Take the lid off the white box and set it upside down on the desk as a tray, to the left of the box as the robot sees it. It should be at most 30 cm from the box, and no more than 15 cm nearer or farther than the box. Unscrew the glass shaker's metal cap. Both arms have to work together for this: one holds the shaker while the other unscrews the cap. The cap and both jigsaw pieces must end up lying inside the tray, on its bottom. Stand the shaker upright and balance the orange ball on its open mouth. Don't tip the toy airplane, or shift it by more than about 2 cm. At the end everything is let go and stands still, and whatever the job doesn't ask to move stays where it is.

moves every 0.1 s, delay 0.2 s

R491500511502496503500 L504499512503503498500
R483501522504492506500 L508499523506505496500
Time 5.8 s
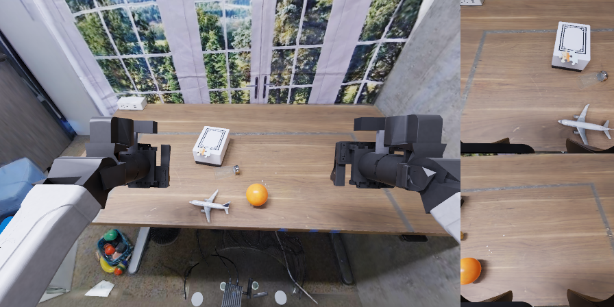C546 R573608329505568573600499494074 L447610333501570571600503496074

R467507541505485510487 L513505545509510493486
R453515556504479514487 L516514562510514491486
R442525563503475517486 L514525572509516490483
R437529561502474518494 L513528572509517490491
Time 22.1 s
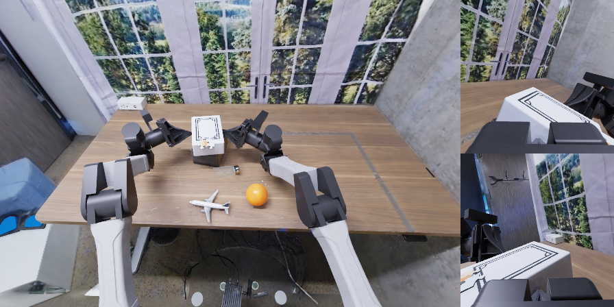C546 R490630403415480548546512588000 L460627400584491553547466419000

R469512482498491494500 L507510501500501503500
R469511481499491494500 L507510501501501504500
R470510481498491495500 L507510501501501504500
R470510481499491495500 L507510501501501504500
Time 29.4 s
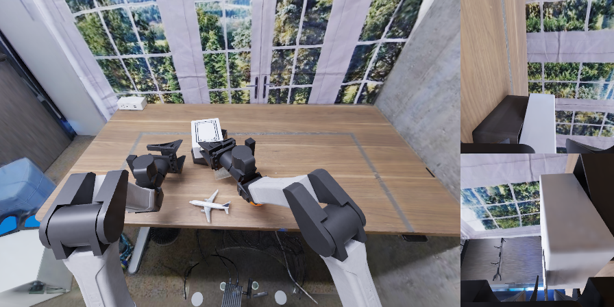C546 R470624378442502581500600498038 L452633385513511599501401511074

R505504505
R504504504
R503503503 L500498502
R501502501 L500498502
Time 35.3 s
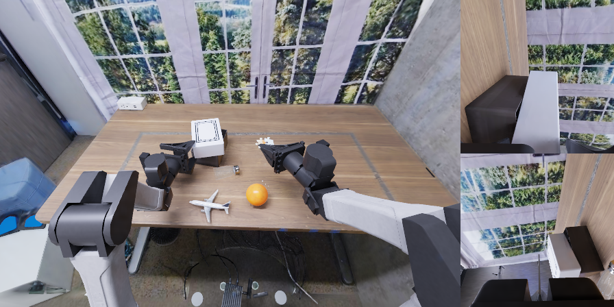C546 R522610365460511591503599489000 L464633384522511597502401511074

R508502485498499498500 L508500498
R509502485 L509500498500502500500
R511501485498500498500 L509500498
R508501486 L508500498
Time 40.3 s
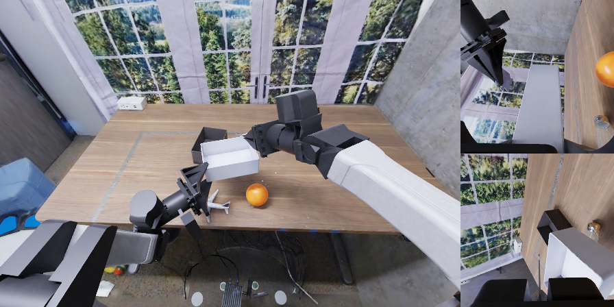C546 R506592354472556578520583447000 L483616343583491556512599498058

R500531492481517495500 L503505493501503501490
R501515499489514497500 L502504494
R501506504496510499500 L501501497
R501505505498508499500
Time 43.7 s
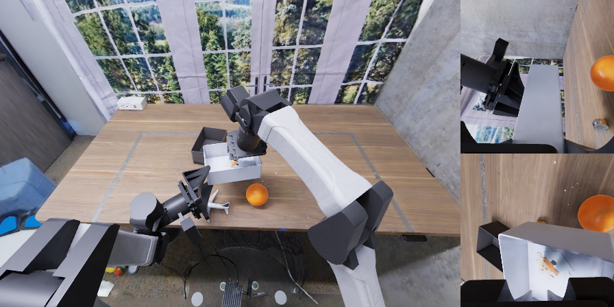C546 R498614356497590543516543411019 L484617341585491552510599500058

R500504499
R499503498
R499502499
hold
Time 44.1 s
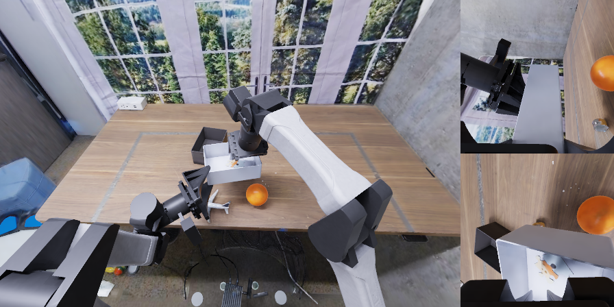C546 R498615357496591541516542410019 L484617341585491552510599500058

R503500499
R506499499500499500500
R513497498499499500500
R519493498
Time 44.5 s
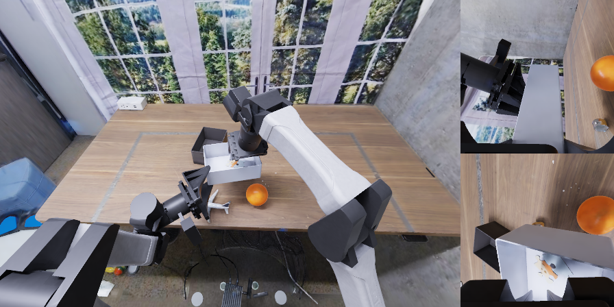C546 R498616356496591541517541410019 L484617341585491552510599500058

R522484498500501500500
R522476495
R511458502508501504500
R500443510514500507500
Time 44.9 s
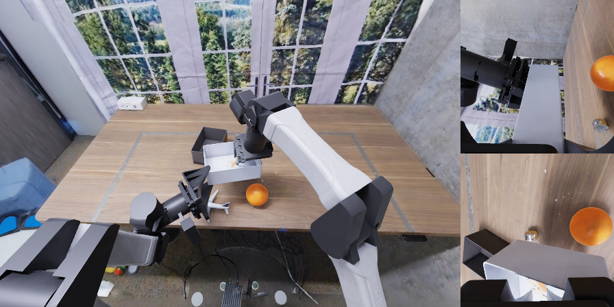C546 R504620357499593536517535408019 L484617341585491552510599500058

R493432515520500510500
R492438516521500510500
R495462510514500507500
R496464508513500506500
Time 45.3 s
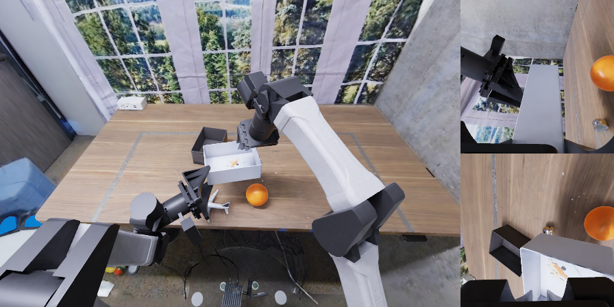C546 R504606360493588546515547413019 L484617341585491552510599500058

R497463506512500506500
R498465503511500506500
R499466502510500505500
R500467501510500505500
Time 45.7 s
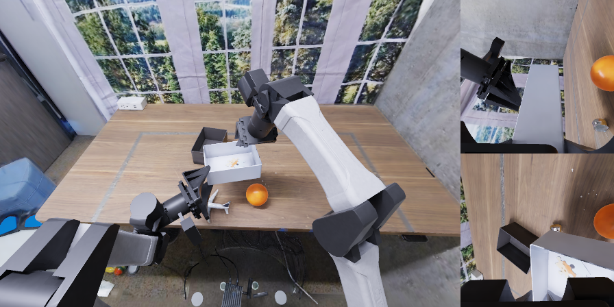C546 R503605362491586550514550415019 L484617341585491552510599500058

R500467500509500505500
R500467500509500504500
R501470500508501504500
R500476501507501503500
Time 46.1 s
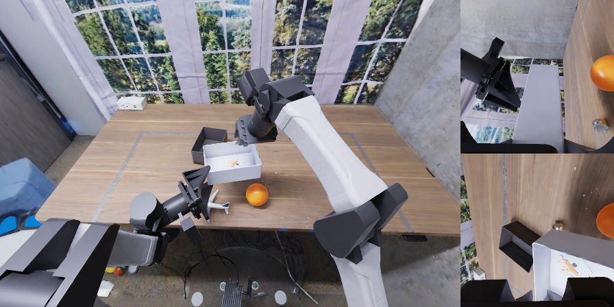C546 R503603362490585551513552416019 L484617341585491552510599500058

R500485501505501502500
R500495502
R500504501
R500510501497500499500
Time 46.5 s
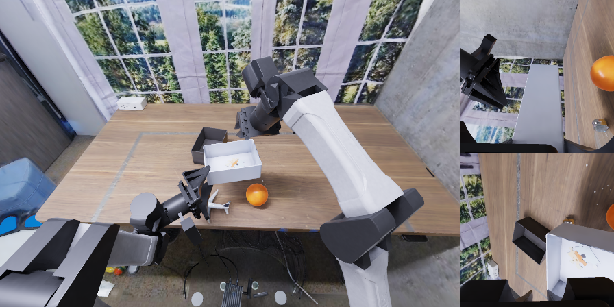C546 R503594362487580558511559420019 L484617341585491552510599500058

R500511500497500499500
R500510500497500499500
R500510500497500499500
R500508500
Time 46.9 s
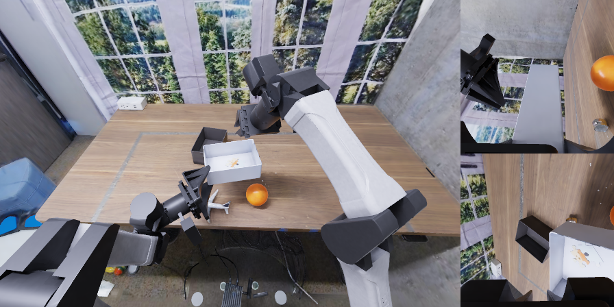C546 R503594362486580559511560421019 L484617341585491552510599500058

R500508500
R501507500
R501506500
R501506500
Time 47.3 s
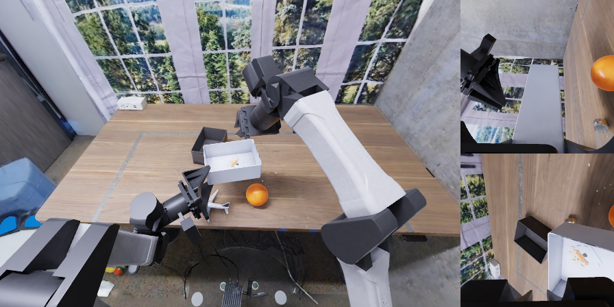C546 R503594362486580558511560420019 L484617341585491552510599500058

R501506500
R501505500
hold
hold
hold
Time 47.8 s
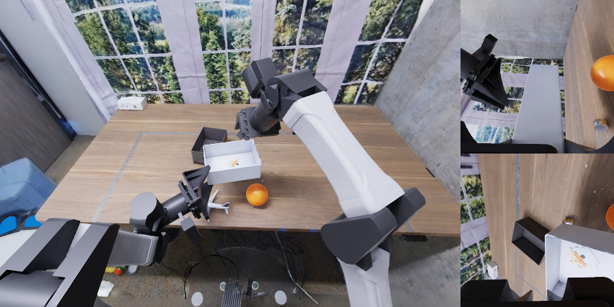C546 R503596362487581557511558420019 L484617341585491552510599500058

hold
L494502503500497501490
L488504506500495501490
R497497502502497499500 L473509513499489502490
R494495504505493498500 L459513519498483503490
R490497503510481493505 L443515523498477503490
R486498501515470488505 L436517524497474503490
R491510487521456482518 L432517523498473503490
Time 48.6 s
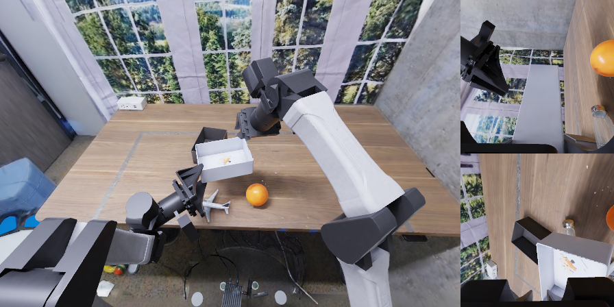C546 R503596362487581557515559420019 L477618345579492560509600501058

R497507473528447479514 L431516522498473504490
R502498465539442480521 L431513521499474505490
R501486471551440484513 L431509521500475506490
R498482479561441485521 L434510522500477507490
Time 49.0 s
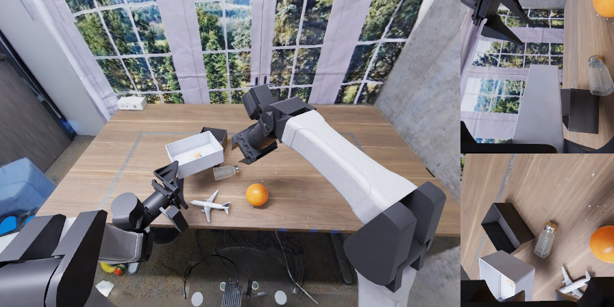C546 R503615353480584551556552436042 L456622352560495580507600501058

R497484483566444485512 L436515521498479507490
R497488484568449484515 L446522519496483507490
R497491482569453484506 L453527517494486507490
R499495478564459484505 L465529513493491506490
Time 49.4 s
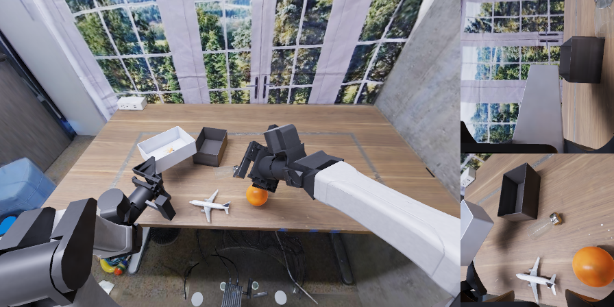C546 R507624338458566562584554500069 L435625359540497592502600502058

R500498475560464485500 L472528510493494505490
R499497477550471487500 L480525507494496504490
R499496478542476490500 L485523505494497503490
R497489486532483494500 L491520502495498502490
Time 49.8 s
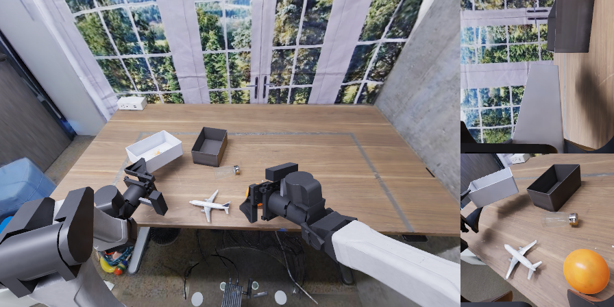C546 R512638325440545566580529553074 L424632364531504595497600497058

R495485491525487497500 L494519500495499502490
R492478498519491499500 L495518499495499501490
R491476501515494501500 L496518498495499501490
R492477501512496502500 L496518498495499500490
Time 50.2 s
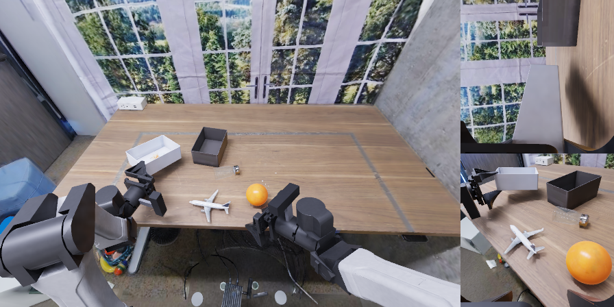C546 R514644319433537564571509570074 L422637365530508595497600492058

R493481500509497502500 L496518498495499500490
R494484499508497502500 L496519497494499500490
R494485499507497502500 L496520497494499500490
R495487499506498502500 L496520497492499501514
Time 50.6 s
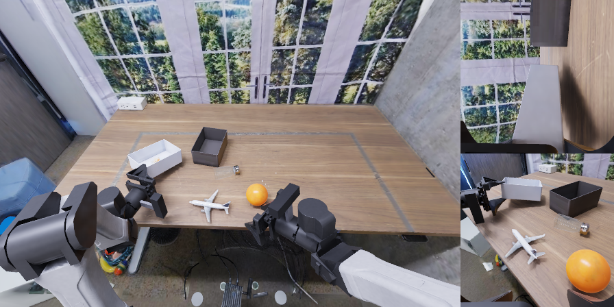C546 R514641320431533565570504572074 L422642365530512595497599488058

R496491500504499501500 L496522497489498502506
R498496500 L497522497487498503509
L498520498485499504500
R502502500 L499514499486499504510
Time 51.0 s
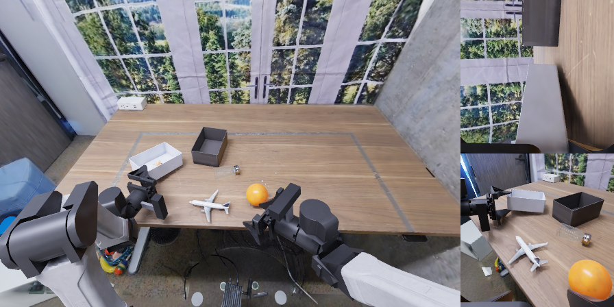C546 R512638319429528565568501573074 L421646365529517594497598483066

R502502500 L499508500487499505500
R501502500 L501506500488500505500
L504507500489501505500
L505503495491502504500
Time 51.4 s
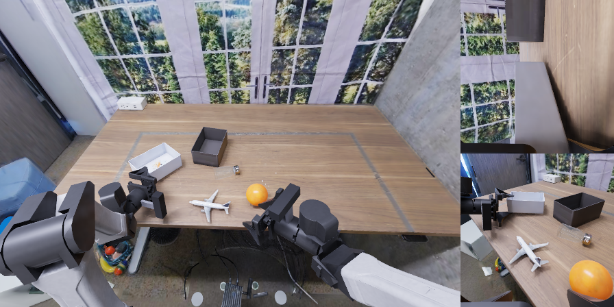C546 R512638319429528565568501574074 L420650366527529592495596472073

L504499489493502503500
L501495482495502502500
L498493477497501501500
L498493472497501501500
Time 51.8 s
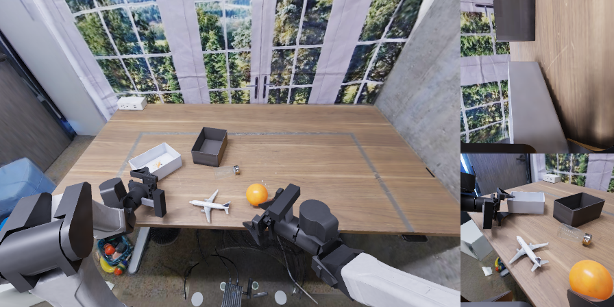C546 R512638319429528565568501574074 L420650366527536590491593465073

L497497468497501500500
L499500471496502499500
L501501475497502499500
L505504481497503499500
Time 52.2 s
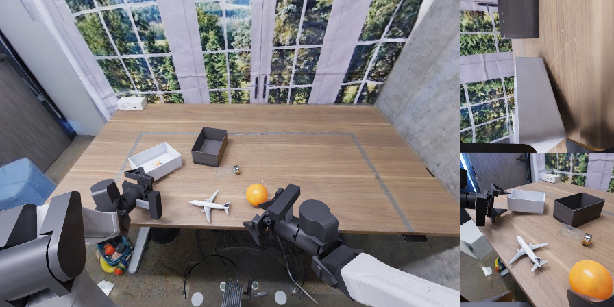C546 R512638319429528565568501574074 L417646361524535590490594466073

L507508484496503498500
L508509486496503498500
L507509486496502498500
L507508486496502498500
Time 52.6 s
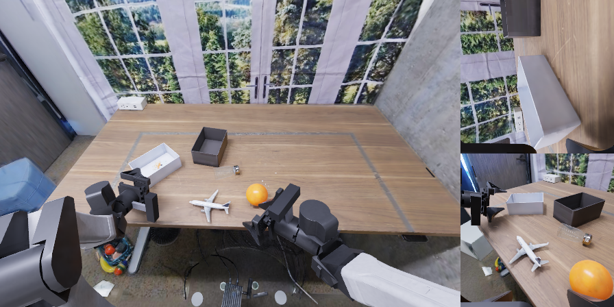C546 R512638319429528565568501574074 L416644359524535591489594467073

L507509486496502498500
L505507489497502499500
L503504494
L502501497
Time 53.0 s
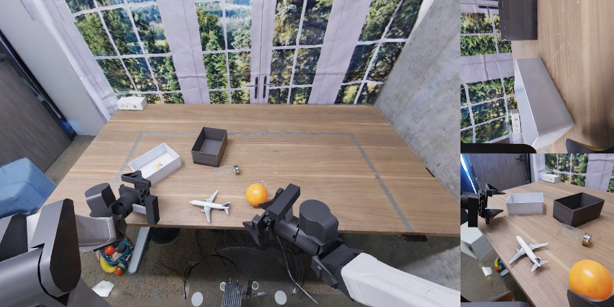C546 R512638319429528565568501574074 L418646357526537590490593465073

hold
hold
hold
hold
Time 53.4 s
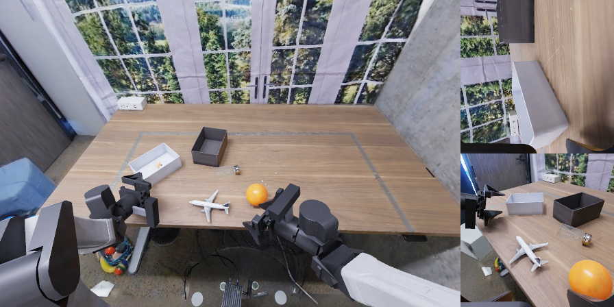C546 R512638319429528565568501574074 L418646356527537589490593464073

hold
L486502503497493500500
L472503506494487501500
L446503510489474501500
L423499515485463501500
L421488525483457500496
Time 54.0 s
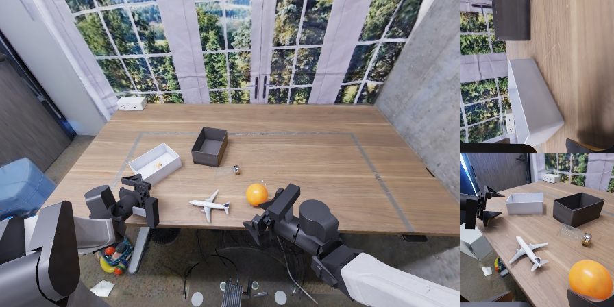C546 R512638319429528565568501574074 L416648355523541588491591460073

L428486527480455496500
L471487537479463492494
L512491544478471489500
L552505537477482487495
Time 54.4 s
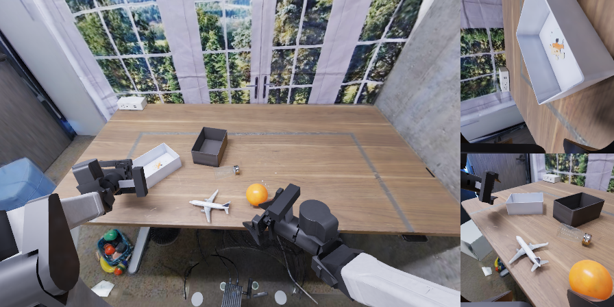C546 R512638319429528565568501574074 L394636366490549587505587451067

L569518526476487487500
L569530506474489488500
L566534499474490490500
L568532492476492492500
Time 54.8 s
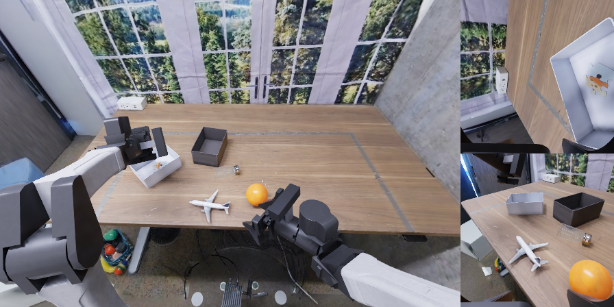C546 R512638319429528565568501574074 L411627383487560579518579442063

L571527491478494494500
L573525486480494496495
L572523484481495498495
L570524477481494500500
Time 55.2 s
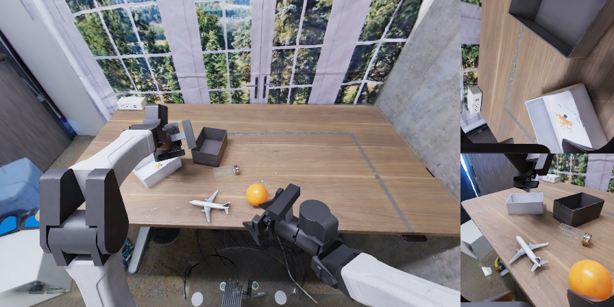C546 R512638319429528565568501574074 L436631384493576565524565427061

L568524474481493501500
L566523470483493504500
L565522468484492506500
L560522468487492509500
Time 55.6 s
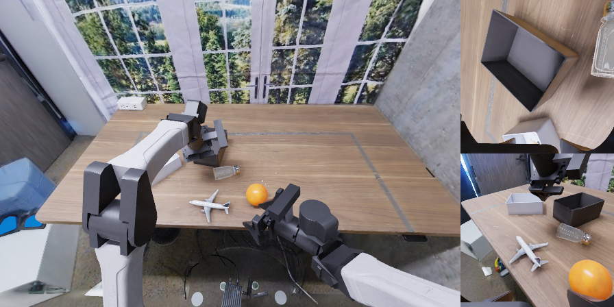C546 R512638319429528565568501574074 L461634379496585552524552418057

L556521470490491510500
L545521475494490511500
L536520481497489512500
L524519490500490510500
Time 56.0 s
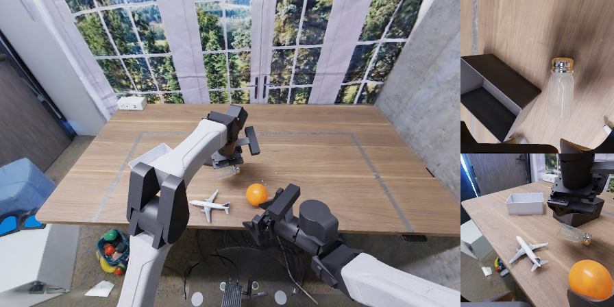C546 R512638319429528565568501574074 L484637371491590543521544413057

L517519496502491509500
L506515498502492507500
L502511501502493505500
L500509501502495504500
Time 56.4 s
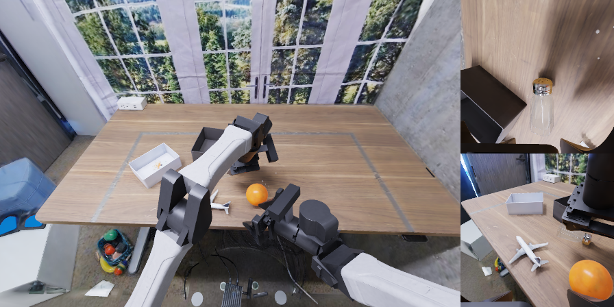C546 R512638319429528565568501574074 L494640368483590541522544413057

L502508502502496503500
L502510502502497503500
L503510502502497502500
L504509502502498502500
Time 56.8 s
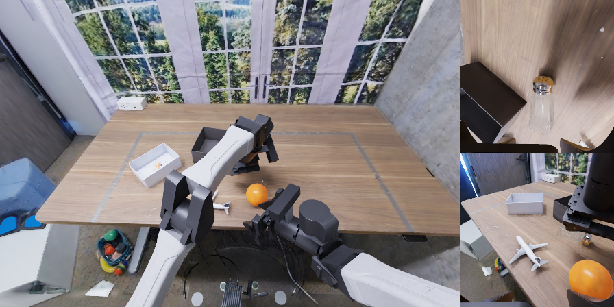C546 R512638319429528565568501574074 L494641368480589541524545414057

L504508502
L504504503
L503499504
L502497504
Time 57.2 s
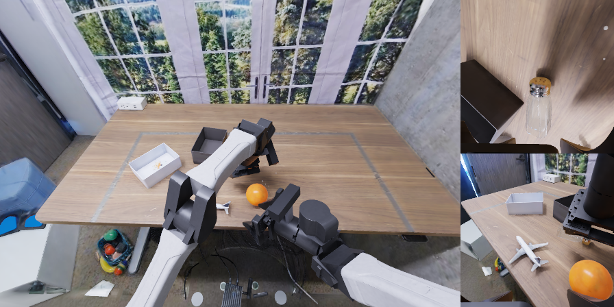C546 R512638319429528565568501574074 L494643367476588540524545414057

L502498504
L501499503
L501499502
hold
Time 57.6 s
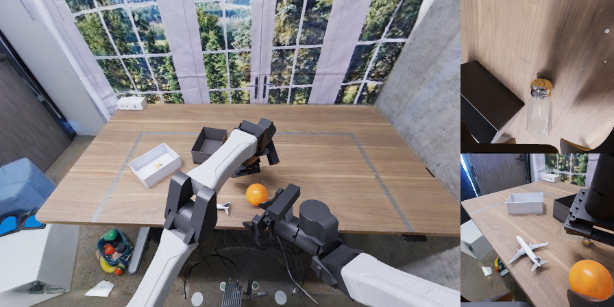C546 R512638319429528565568501574074 L494643368477588542524547415057

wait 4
L499506502
L499511504499499499500
L499520509
L499527511
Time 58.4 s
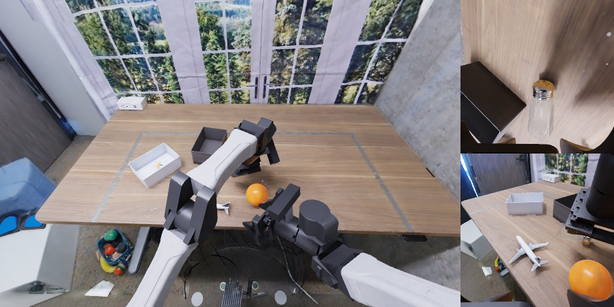C546 R512638319429528565568501574074 L495643369477588543525547415057

L499524509
L495520508
L493515509499500499500
L492516507
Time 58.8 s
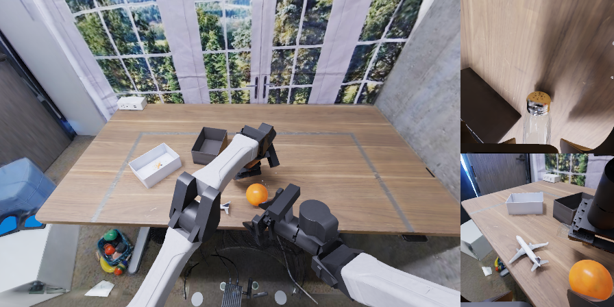C546 R512638319429528565568501574074 L496650371477588542525547415057

L491519504496500501500
L491522501495501502500
L492522500494501502500
L493515500496501501500
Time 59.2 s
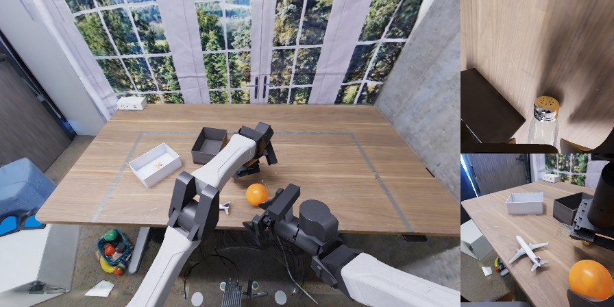C546 R512638319429528565568501574074 L495651373478587544527549417057

L494512500496501501500
L494510501497501500500
L494510500497502500500
L494509500497502500500
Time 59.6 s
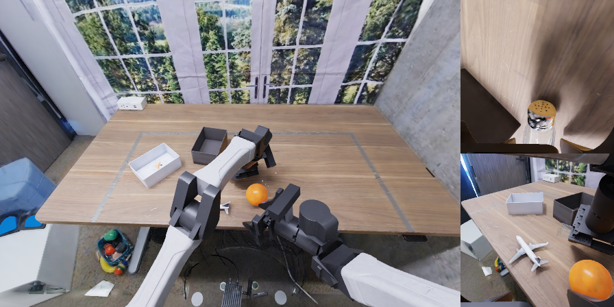C546 R512638319429528565568501574074 L494655374476588542527547416057

L494508498496502501493
L494505498496501501493
L495504498497501500487
L495504498497501500487
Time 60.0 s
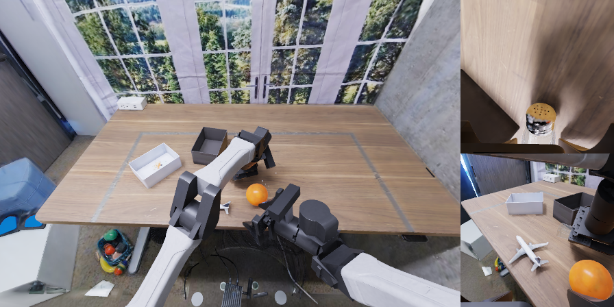C546 R512638319429528565568501574074 L494656374476588542526547416051

L495504498497501500487
L496504497497501500487
L496504497497501500488
L496504496497500500493
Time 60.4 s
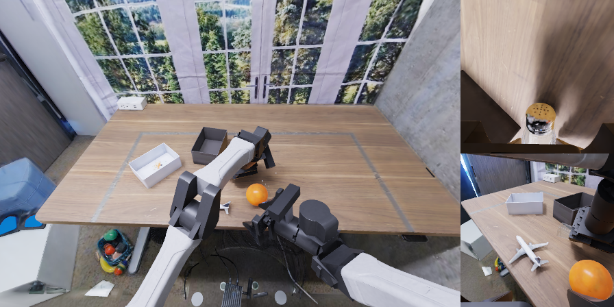C546 R512638319429528565568501574074 L494656374476587542525548416042

L496504496497500500493
L496502496497499500493
L497500496
L497500496
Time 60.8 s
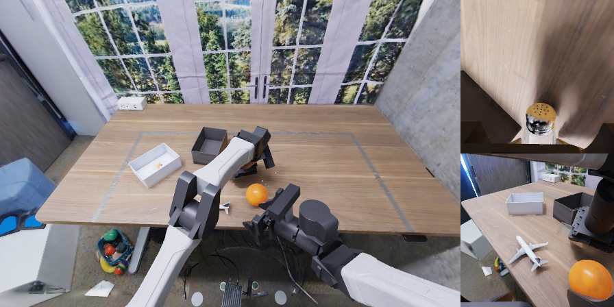C546 R512638319429528565568501574074 L493656375476587542525548416042

L497500496
L498500496
L499500496
L499500496
L499500496
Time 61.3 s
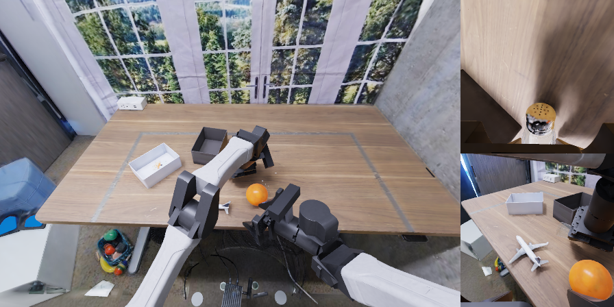C546 R512638319429528565568501574074 L493656375477588542525547415042

L501500497
L501500498
hold
hold
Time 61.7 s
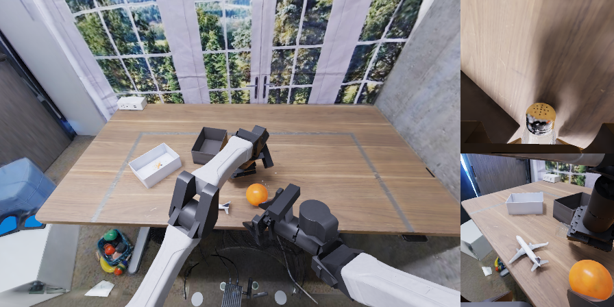C546 R512638319429528565568501574074 L493656374477589540525545414042

hold
L502494500502500499490
L502488501503500499490
L502483501504500498490
L502477502505500497490
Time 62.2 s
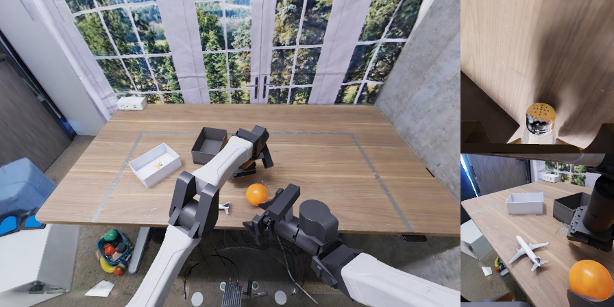C546 R512638319429528565568501574074 L492656374477589540525545414042

L502478502505500497490
L502478502505500497490
L503478502505500497490
L503478502505500497490
L503478502505500497490
L503478503505500497490
L503479505506500497490
L502482505506500498490
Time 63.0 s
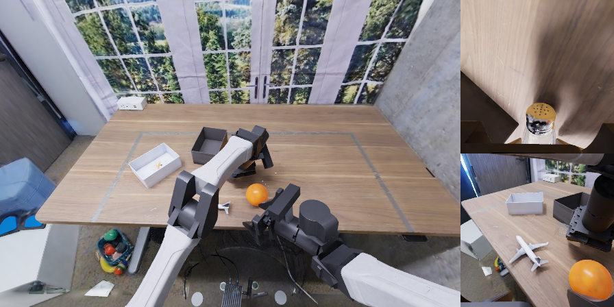C546 R512638319429528565568501574074 L492655373477589539525544414042

L502489505504500499490
L501497504
L500503503
L500503503
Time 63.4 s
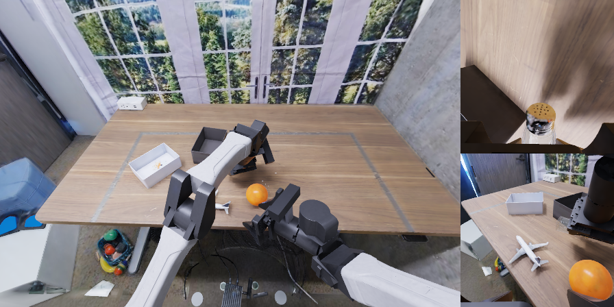C546 R512638319429528565568501574074 L493650374479588543527547416042

L500503503
L500503503
L500503502
L499505501
L498508499
L498509499
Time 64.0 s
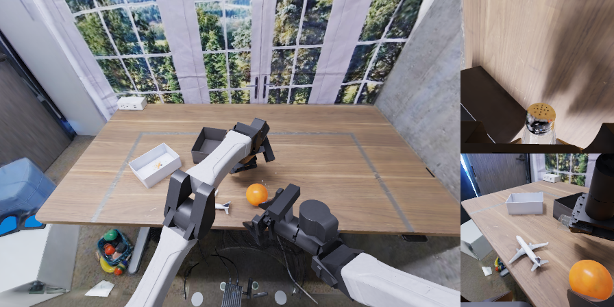C546 R512638319429528565568501574074 L493648375480587545527549417042

L498509498
L499507498
L499504499
L499502499
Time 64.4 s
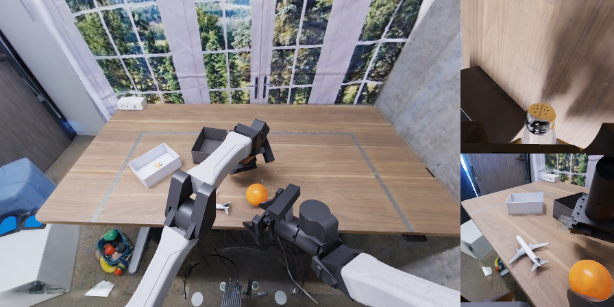C546 R512638319429528565568501574074 L493649375479587544527548417042

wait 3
L504495499500501494490
L508490498501502487490
L509473492503504471490
L509449488507506456490
R501499502 L502427494514505444490
